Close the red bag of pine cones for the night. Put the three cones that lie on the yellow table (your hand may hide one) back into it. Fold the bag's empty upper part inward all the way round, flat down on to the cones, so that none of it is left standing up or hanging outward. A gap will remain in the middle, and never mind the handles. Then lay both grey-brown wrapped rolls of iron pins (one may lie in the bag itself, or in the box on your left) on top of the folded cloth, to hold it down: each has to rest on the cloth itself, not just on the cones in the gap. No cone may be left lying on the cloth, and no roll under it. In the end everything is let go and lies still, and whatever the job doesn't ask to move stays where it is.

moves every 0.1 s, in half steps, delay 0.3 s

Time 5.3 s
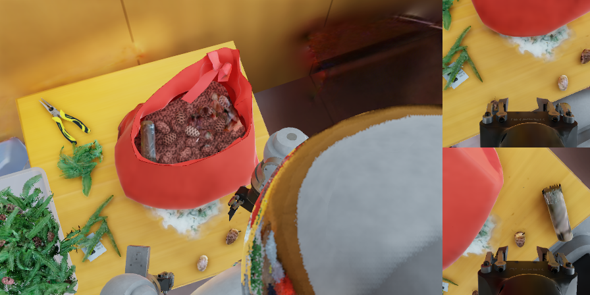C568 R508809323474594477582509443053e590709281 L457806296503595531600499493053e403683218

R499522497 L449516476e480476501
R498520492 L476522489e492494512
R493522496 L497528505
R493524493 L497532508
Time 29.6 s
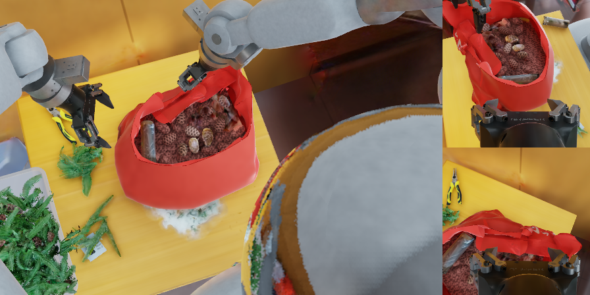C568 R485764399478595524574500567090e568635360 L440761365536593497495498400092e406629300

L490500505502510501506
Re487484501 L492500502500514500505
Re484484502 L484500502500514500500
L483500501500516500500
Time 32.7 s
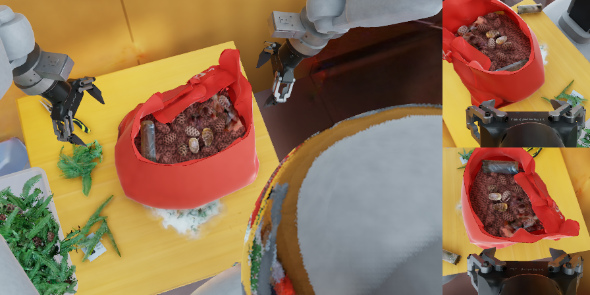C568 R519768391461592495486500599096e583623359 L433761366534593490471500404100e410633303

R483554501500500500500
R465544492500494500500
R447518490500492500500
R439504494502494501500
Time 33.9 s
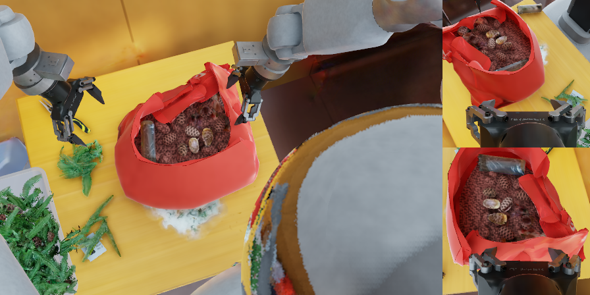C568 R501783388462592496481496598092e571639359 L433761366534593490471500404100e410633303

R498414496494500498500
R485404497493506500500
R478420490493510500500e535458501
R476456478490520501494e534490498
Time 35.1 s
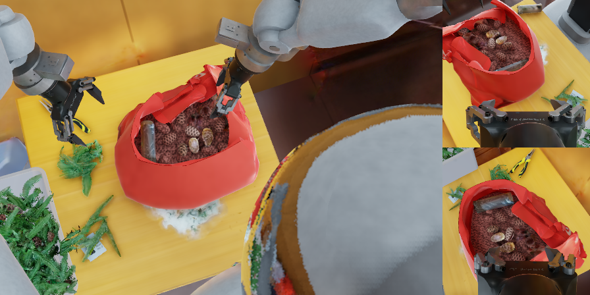C568 R491765382460592497522512597079e580633359 L433761366534593490471500404100e410633303

R471506474487532501495
R469506475487532501493
R470506476487534501495e488516500
R470506473487532501494e486512500
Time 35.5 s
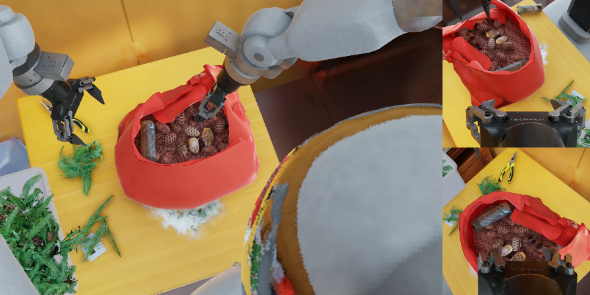C568 R485766379459591501545520587071e581638359 L433761366534593490471500404100e410633303

R470506476490530501500
R469506478490532501493
R467504474489534502495
R466504475489534502493
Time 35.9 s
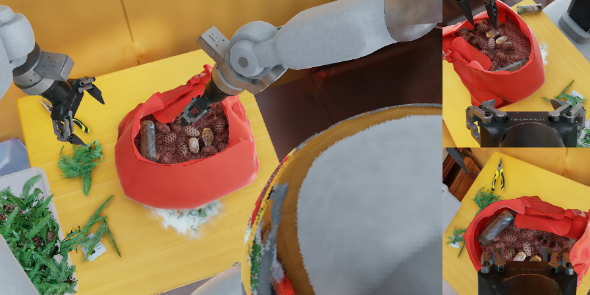C568 R479768375459591504566527570065e579642358 L433761366534593490471500404100e410633303

R467506474487532501495
R466504475487532501493
R468504477489532502495
R469504478490530501493
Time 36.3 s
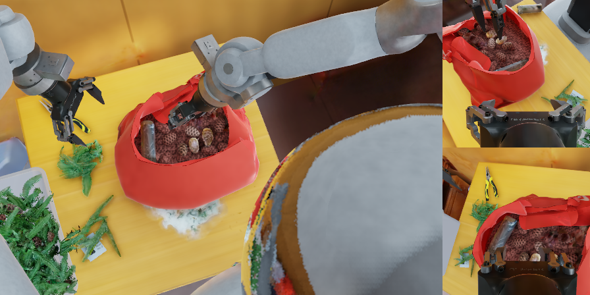C568 R473769371459591507581532549057e577647357 L433761366534593490471500404100e410633303

R474504478490524501495
R477502485493520503500e498534489
R490502493497512501500e505528489
R492502490497510501500
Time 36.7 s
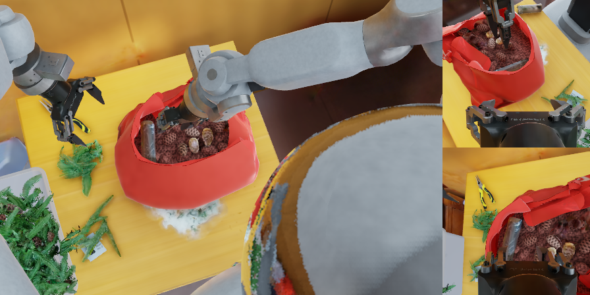C568 R467769367461591509589536527049e575652356 L433761366534593490471500404100e410633303

R490500493497512501500
R487502487494512501500
R486502489494512501500
R487502491494514501500e503534485
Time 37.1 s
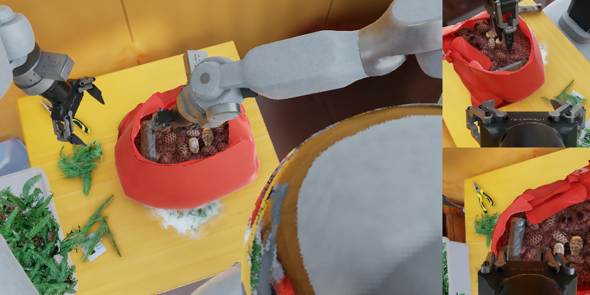C568 R466770367461592511591536518048e574657354 L433761366534593490471500404100e410633303

R492502495497508501500e504528486
R496502495
hold
hold
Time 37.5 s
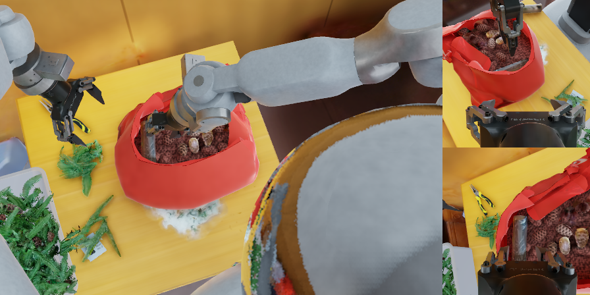C568 R463770364461592511592538509048e573660353 L433761366534593490471500404100e410633303

R490528505
R478554507
R480560501
R486552503e473542475
R485548505e476542475
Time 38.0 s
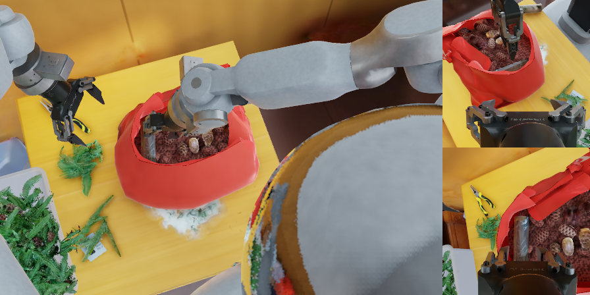C568 R460775366461591511592538509048e571664351 L433761366534593490471500404100e410633303

R484544502
R484538502
R493522503498500499460
R498508499498500499460
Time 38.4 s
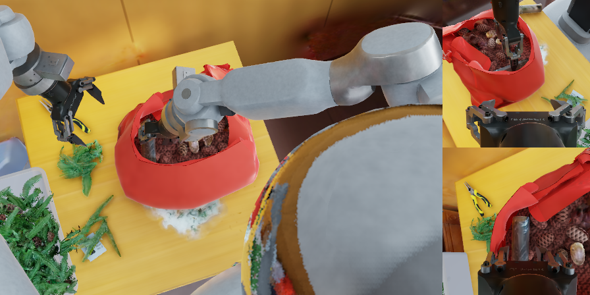C568 R457785366461592511592538509048e565670347 L433761366534593490471500404100e410633303

R500502500500500500463
R503502499500500500466
R503502499500500500466
R503502499500500500466
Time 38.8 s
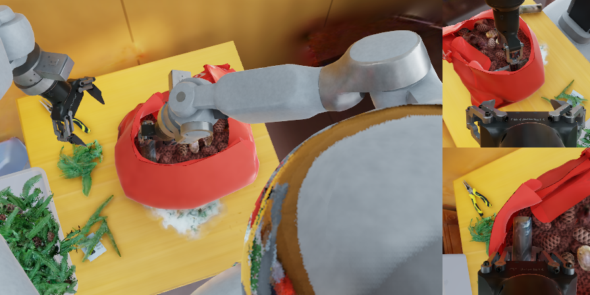C568 R456787367461592511592538509035e563672346 L433761366534593490471500404100e410633303

R509478501
R515454503
R517432511
R519424515e552480512
R530422520e560480510
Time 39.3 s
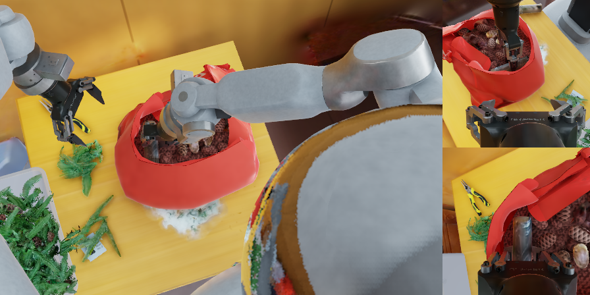C568 R459784367463592511593536508035e566671347 L433761366534593490471500404100e410633303

R535422520
R538422522
R540420526
R523448515
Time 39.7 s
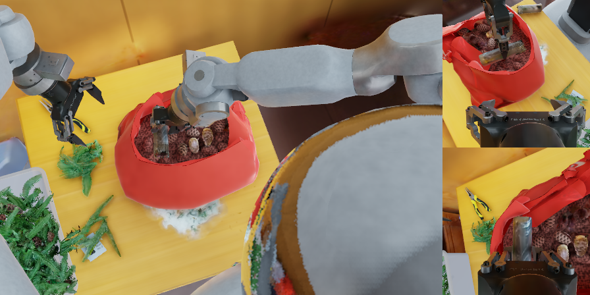C568 R466771370463592511593537508035e577665350 L433761366534593490471500404100e410633303

R500476504e511500498
R492492495e500510496
R492494497
R494494498
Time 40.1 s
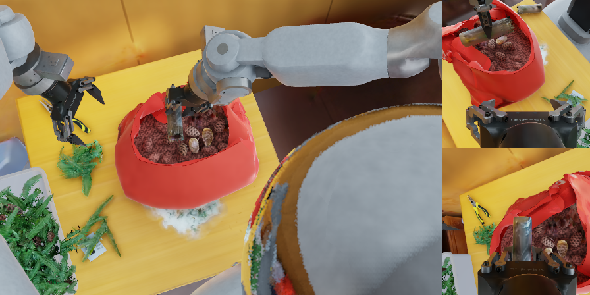C568 R472761374462592511593537508035e585660351 L433761366534593490471500404100e410633303

R494494498
R496496500
R497496501
R497498501
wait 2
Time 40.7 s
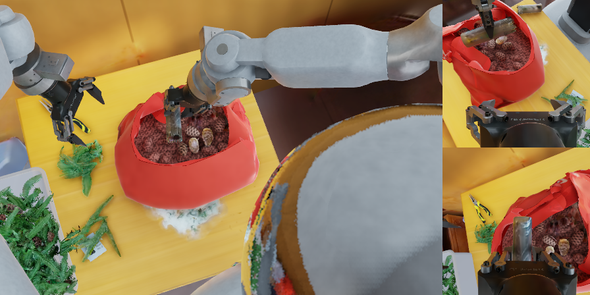C568 R472761374462592511592538509035e586661351 L433761366534593490471500404100e411634303

hold
R515498507 L522510517
R528498516 L544520535
R538498522 L560524544
R525498514 L529514528
R531498515 L506534516
R544496521 L499558509
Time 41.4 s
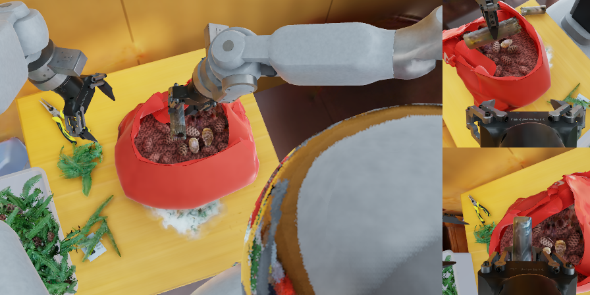C568 R476760376461592511592538509035e588660350 L442764371534593489471499404100e416638306

R538498522 L506546502e526556500
R536498518e525502490 L506540502500496500500e518548495
R542496520e534502488 L508548505500492500500
R560500529 L531542489499490502486
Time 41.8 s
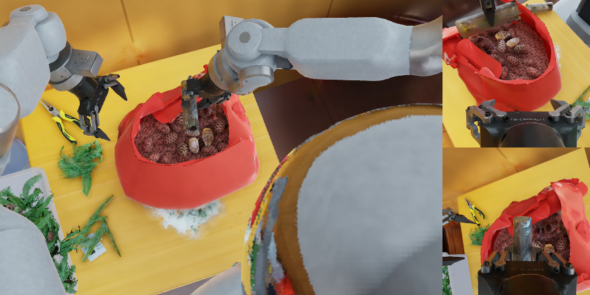C568 R482760380462592511592538509035e594659349 L444772372534593488470499405100e423647308

R558498528 L546514487500488500486
R556498527 L544506483501494498482
R554496530 L544516481499498497489e488506490
R535498520 L534524481498498499490e498520492
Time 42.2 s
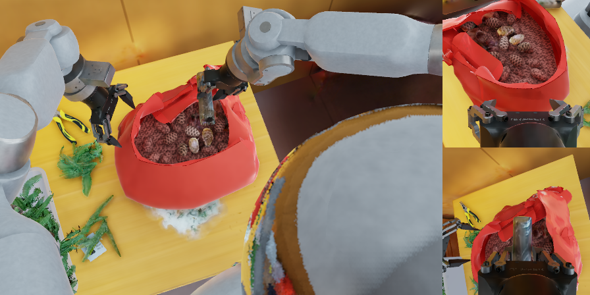C568 R492759384461592511592538509035e600657348 L449779372534594492478499402089e425653308

R515500510 L526528489498498499494
L515528491500500500495
L514532490
L514526485
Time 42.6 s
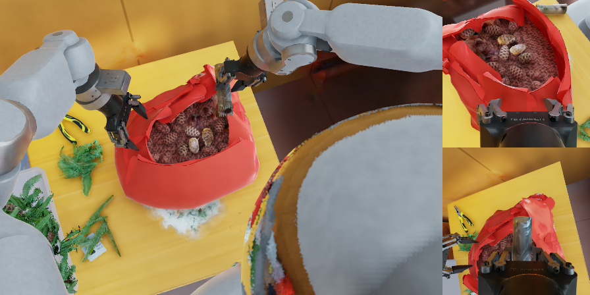C568 R499759388461592511592538509035e605655346 L455783371535594493480500402076e423653307

L512518482
L513486480
L513456480
L511436486e454460487
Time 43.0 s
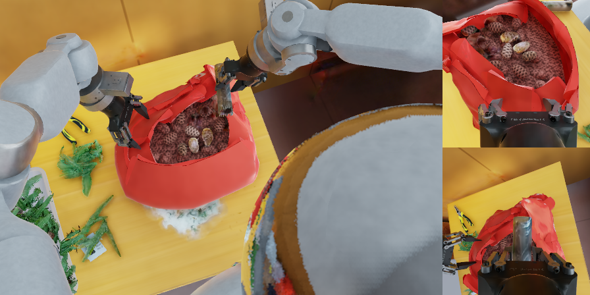C568 R498759388461592511592538509035e605655346 L455785372534594494480501402074e424654306

L507450497e467476488
L507460500
L504464498
L499462502
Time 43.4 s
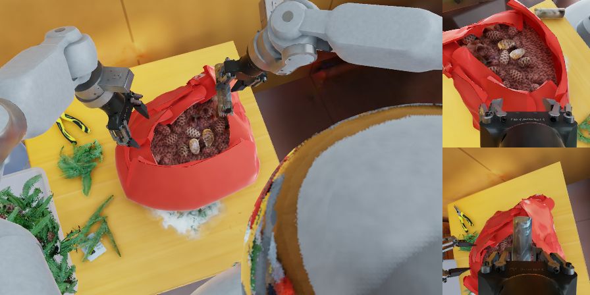C568 R499758388461592511592538509035e605655346 L456775370534594493480500402073e418648305

L500468500
L501476498
L501480498
L500484500
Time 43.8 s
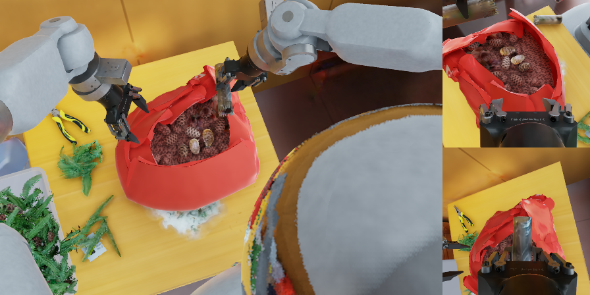C568 R499758388461592511592538509035e605655346 L457769369534594492479499402073e415644304

L499484502
Re496490507 L499484502
Re496490507 L497482501
L500488500
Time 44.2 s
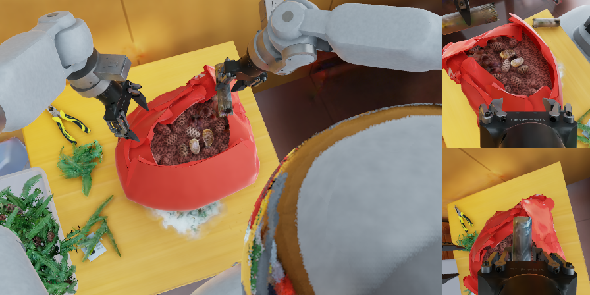C568 R499759388461592511592538509035e605655347 L457766369534594492479499402073e413641304

L500494500e494504494
hold
hold
hold
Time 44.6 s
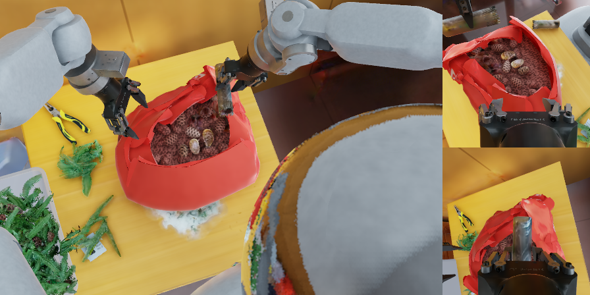C568 R499758388461592511592538509035e605654347 L457763369534594492479500402073e412640303

hold
hold
hold
hold
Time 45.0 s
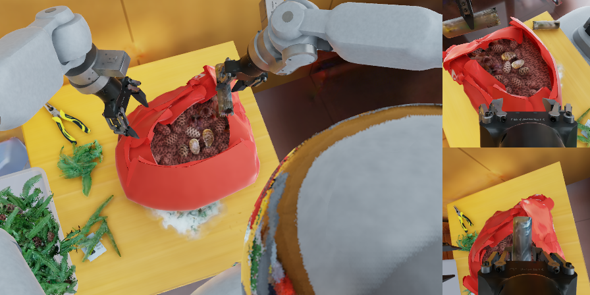C568 R499759388462592511592538509035e605654347 L457763369535594492479500402073e412641303

hold
L501530498500498500500
L502560494500496500500
L503548492
L501538498
L502546504500502500500
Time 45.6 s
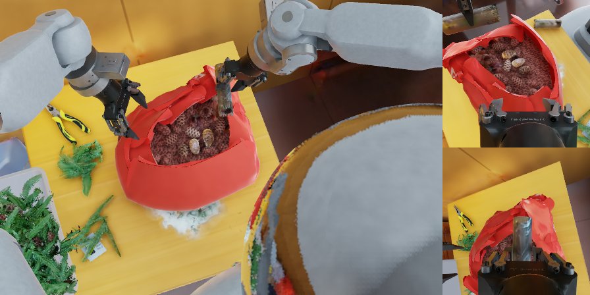C568 R499759388461592511592538509035e605654347 L457769368535593493481500402073e413644303

L506550494497508501500
L501538498497510501500
L497524505496508502500
L496524502495506504500
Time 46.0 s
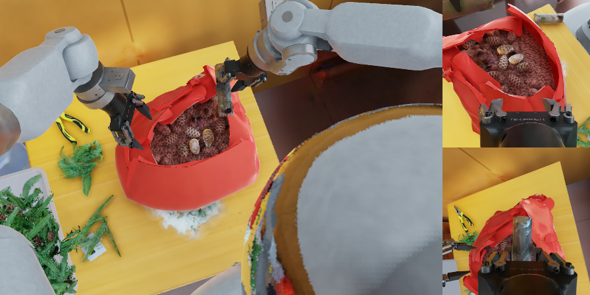C568 R499759388461592511592538509035e605654347 L458778367535593491478498402073e418651304

L498522503496506502500e537534505
L496522502496506502500e538536503
L500512504
L498502506
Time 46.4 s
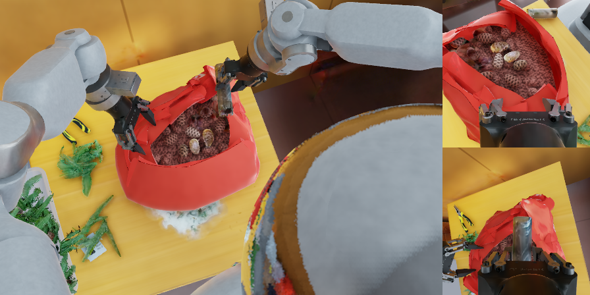C568 R499759388461592511592538509035e605654347 L458783367533593485472495404073e425656306

L493470503503498499500
L495442504
L498424506506500499500
L515424503507500497500
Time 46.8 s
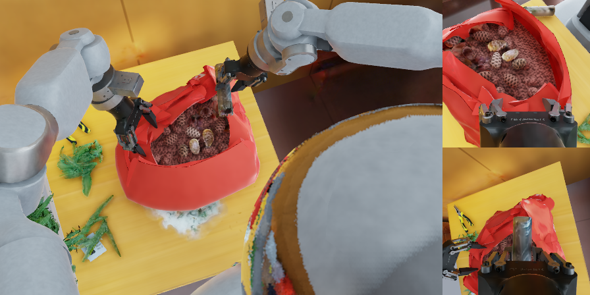C568 R499759388461592511592538509035e605654347 L458783366533593484472494404073e426657306

L511426498505500496500
L510426499505500496500e451464476
L509456501e471484482
L509484501
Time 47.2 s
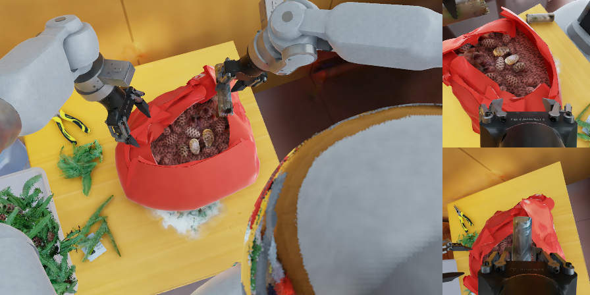C568 R499759388461592511592538509035e605654347 L457768367533594488474497404073e415648303

L506498499
hold
hold
L498530503497492501500
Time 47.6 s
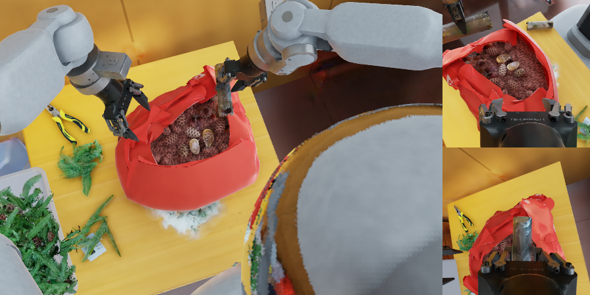C568 R499759388461592511592538509035e605654347 L458763367534593490474499404073e412646301

L493558507493486503500
L492550502494488501500
L486548507494486501505
L482560512492482502505
L491548506494488501500
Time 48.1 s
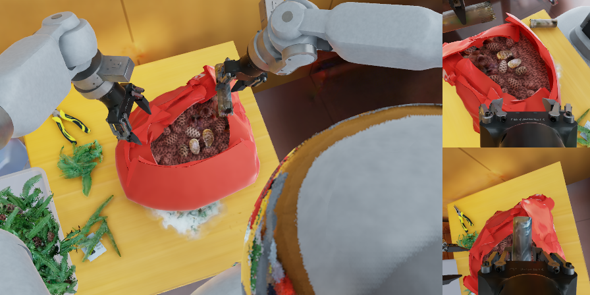C568 R499759388461592511592538509035e605654347 L458770368534593489480496402073e416650303

L488528507496492502500
L491522506
L501526503497498501500
L497524501494498501500
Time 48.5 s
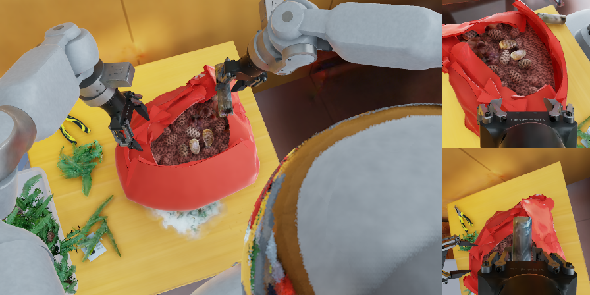C568 R499759388461592511592538509035e605654347 L455779369534593488488491401077e423657305

L496522502
L492528502496498502500
L489524495e539530502
L491510496
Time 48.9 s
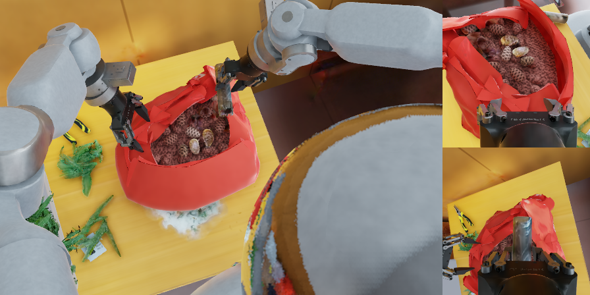C568 R499759388461592511592538509035e605654347 L457783370535593485488489401077e430661306

L495474497503498499500
L495444497508500498500
L502422501511502498500
L521422497512504496500
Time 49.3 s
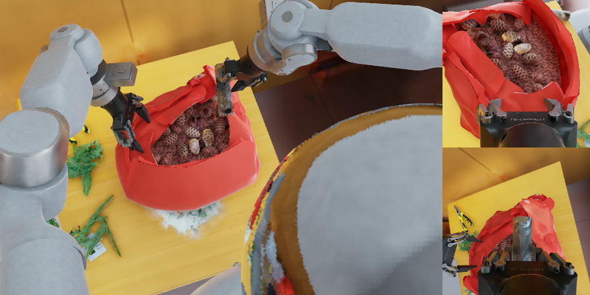C568 R499759388461592511592538509035e605654347 L455784369534593485490488401078e430661305

L520424494512506496500
L510424495511504498500
L510454499507502497500
L510486499e491502492
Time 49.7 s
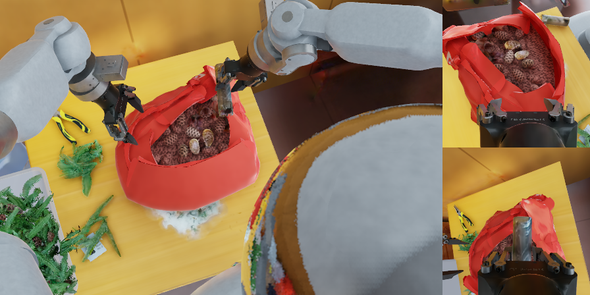C568 R499759388461592511592538509035e605654347 L454769369535594493490496401078e413652300

L504502498
hold
hold
hold
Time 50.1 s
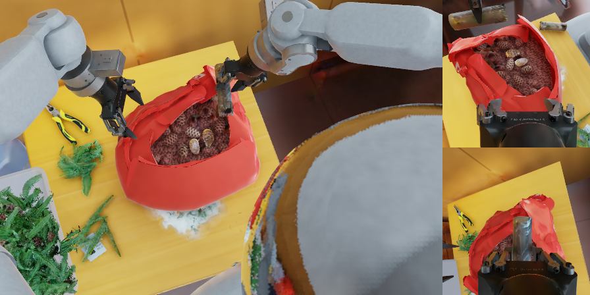C568 R499759388461592511592538509035e605654347 L456763370536593495488499401078e407647297

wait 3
L508500491500484500500
L517500480499468502500
L527500470498464499500
L535498472499466497500
L532498473501466498500
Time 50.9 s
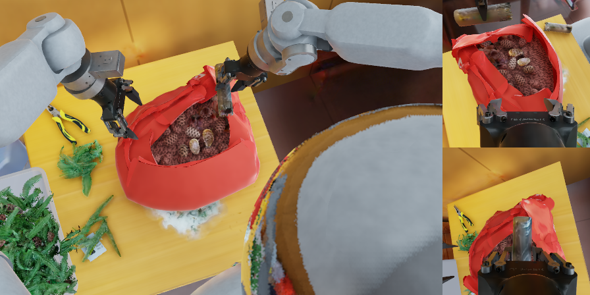C568 R499759388461592511592538509035e605654347 L455763368534594500502499400078e405648293

L532498473501464498500
L533498471498464499506
L532498473498466499506
L532496476501466498506
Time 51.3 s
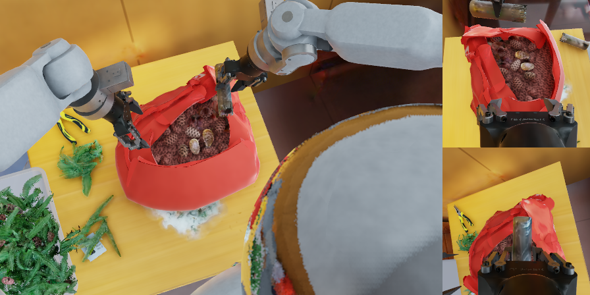C568 R499759388461592511592538509035e605654347 L460763364533594510531500405078e398650285

L529498474501464498500
L530498472501464498500
L522498474499468502500e495442526
L520498473499466502500e498462518
